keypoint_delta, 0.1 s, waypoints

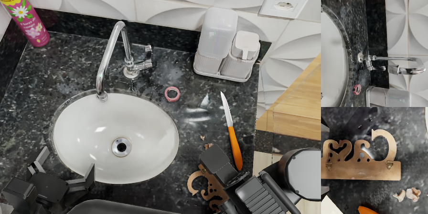R 164 720 30, 0 100 0, 81 0 59, 81. L -196 652 145, 32 29 90, 94 0 -33, 107. Camera 753, 0 93 36, 100 0 0

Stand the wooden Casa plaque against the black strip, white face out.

R500509499496500497504500502
